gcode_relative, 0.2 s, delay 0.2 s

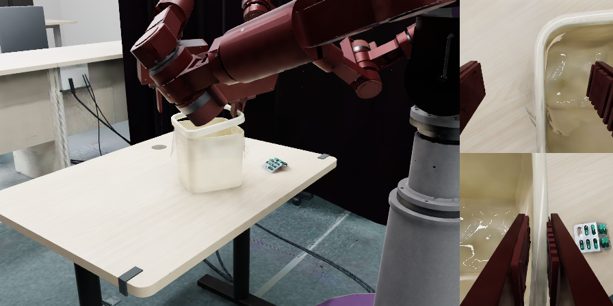R 506 -65 188, 44 -38 -81, -48 -86 14, 9. L 626 41 210, 20 -16 -97, -52 -85 3, 60. Camera -155 843 481, 56 -75 -34, -80 -60 0

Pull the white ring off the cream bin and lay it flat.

T1 G91 G1 X7.5 Y-30.9 Z19.2 A0.8 B-0.4 C1.2 S0.0
T2 G91 G1 X-8.7 Y25.3 Z18.8 A-5.9 B0.7 C5.1 S92.0
